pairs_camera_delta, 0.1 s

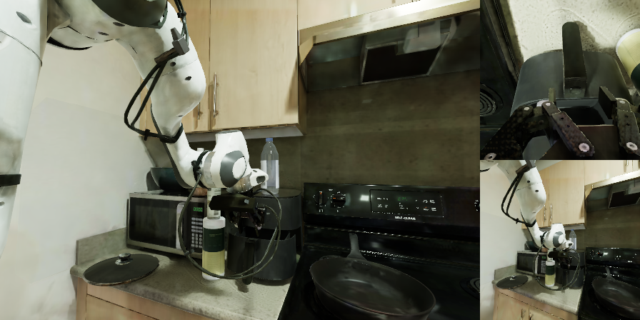R 31 237 716, 19 92 34, -91 4 40, 56. Camera 394, 1 -100 5

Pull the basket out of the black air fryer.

position x=-6 y=+0 z=-13 rotation rx=-0.8 ry=-0.4 rz=+0.5 grip=-1
